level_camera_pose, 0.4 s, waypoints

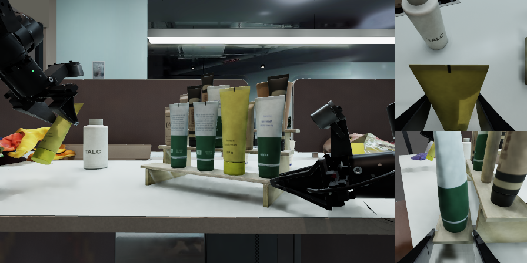R 136 77 353, -82 17 55, 56 1 83, 49. L -297 -20 505, 22 69 69, 95 0 -30, 52. Camera 116, 0 0 100, 100 0 0
R534519338418517555556501583049 L426495376522569569595500470052

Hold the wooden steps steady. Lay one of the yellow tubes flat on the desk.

R534519338418517555556501583042 L410498379512582556598500479046
